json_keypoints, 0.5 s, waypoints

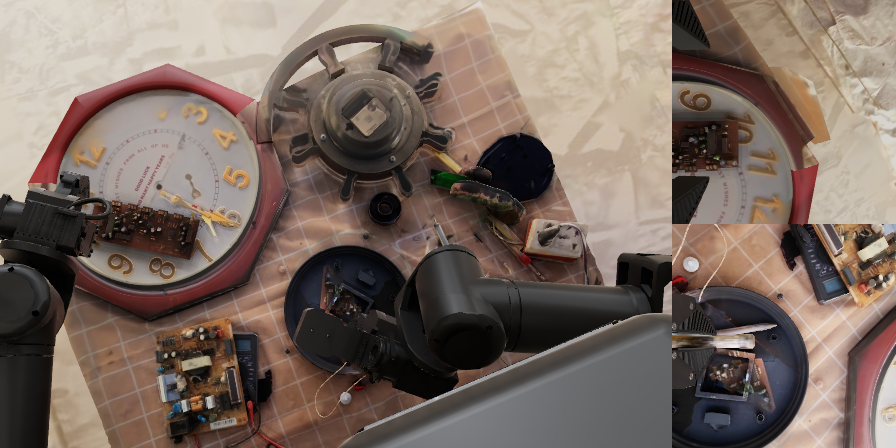R 158 10 72, 18 17 -97, 74 -67 1, 10. L 453 344 125, 14 20 -97, 82 -57 0, 108. Camera 166 37 992, 17 -7 -98, -38 -92 0
{"right": {"points": [136.8, -10.7, 188.2, 147.1, 20.2, 71.7, 169.2, 0.0, 72.2]}, "left": {"points": [436.4, 319.5, 241.2, 505.8, 307.7, 124.8, 400.7, 380.4, 125.0]}}

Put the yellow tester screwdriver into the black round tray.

{"right": {"points": [130.7, 10.0, 164.7, 141.2, 41.0, 48.8, 157.4, 29.3, 48.8]}, "left": {"points": [436.8, 319.7, 241.2, 505.9, 307.4, 124.8, 401.3, 380.8, 125.1]}}
